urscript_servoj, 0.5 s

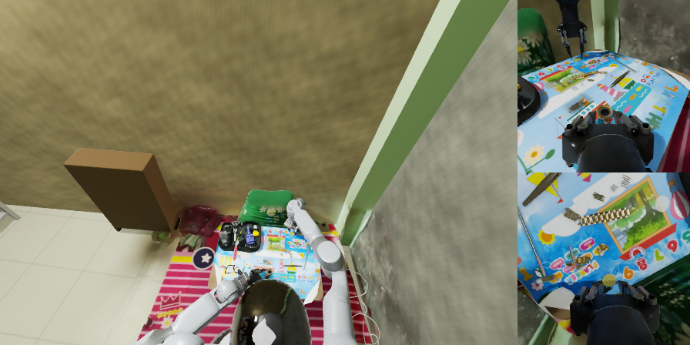R joints 23 84 -82 27 -8 33 -62, 698 -155 12, 11 -7 -99, 52 86 -1, 35. L joints 56 -54 10 -108 -26 29 5, 441 -18 12, 56 -63 -54, -75 -67 0, 33. Camera -43 26 1274, 70 4 -71, 9 -100 3
servoj([0.3944, 1.4616, -1.4272, 0.4648, -0.1438, 0.5742, -1.0821]) # right
rq_move(162) # right
servoj([0.9817, -0.9366, 0.1779, -1.8860, -0.4520, 0.5065, 0.0930]) # left
rq_move(169) # left

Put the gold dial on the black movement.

servoj([0.3874, 1.4561, -1.3996, 0.4728, -0.1752, 0.5697, -1.0852]) # right
rq_move(211) # right
rq_move(182) # left
